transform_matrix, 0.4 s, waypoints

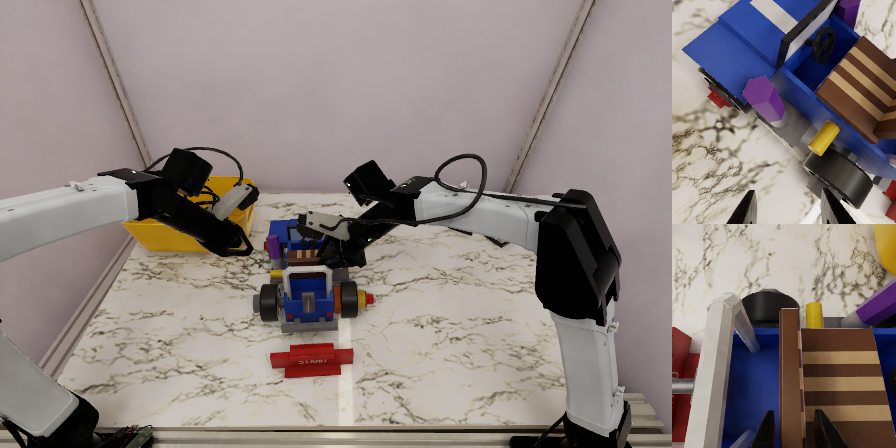R 311 26 142, -4 72 -69, 100 7 2, 22. L 343 194 157, 32 -50 -80, -70 -70 16, 39. Camera -161 -1 647, 76 0 -65, 0 -100 1
right matrix: -0.064 0.997 -0.040 0.311 0.689 0.073 0.721 0.026 0.722 0.019 -0.692 0.142; gripper: 0.022
left matrix: 0.645 -0.695 0.317 0.343 -0.508 -0.700 -0.502 0.194 0.571 0.162 -0.804 0.157; gripper: 0.039

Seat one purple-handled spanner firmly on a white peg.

right matrix: -0.042 0.998 -0.035 0.315 0.705 0.055 0.707 -0.019 0.708 0.005 -0.707 0.151; gripper: 0.021
left matrix: 0.853 -0.352 0.386 0.364 -0.243 -0.921 -0.305 0.174 0.463 0.166 -0.871 0.168; gripper: 0.040
